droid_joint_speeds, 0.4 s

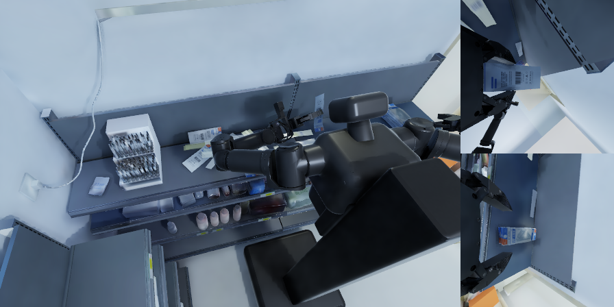R joints 99 -45 -73 -101 -72 -3 33, 249 -681 171, 83 0 -56, 5 -100 7, 103. L joints 122 135 92 -112 109 -4 -19, 389 -131 201, 19 -98 9, -61 -4 79, 76. Camera -367 512 1027, 59 -14 -80, -23 -97 0

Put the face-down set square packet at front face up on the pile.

[0.00, 0.00, 0.00, 0.00, 0.00, 0.00, 0.00, 0.00, 0.13, 0.07, 0.11, 0.09, -0.06, 0.04, -0.10, 0.40]
